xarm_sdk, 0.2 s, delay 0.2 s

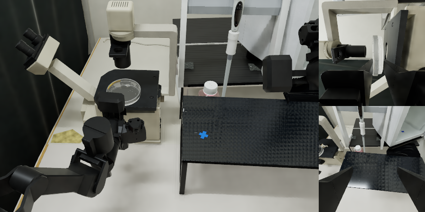R 355 -286 396, 75 0 -66, 0 -100 1, 86. L 497 84 205, 99 -16 4, 4 0 -100, 15. Camera -113 -5 769, 72 -2 -69, -2 -100 0
right.set_servo_cartesian([355.5, -285.5, 395.6, 179.3, -48.5, 0.7])
right.set_gripper_position(850)
left.set_servo_cartesian([497.3, 84.3, 204.5, -87.9, 0.1, -99.0])
left.set_gripper_position(143)

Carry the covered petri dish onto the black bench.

left.set_servo_cartesian([497.2, 84.3, 211.1, -87.8, 0.0, -99.0])
left.set_gripper_position(88)
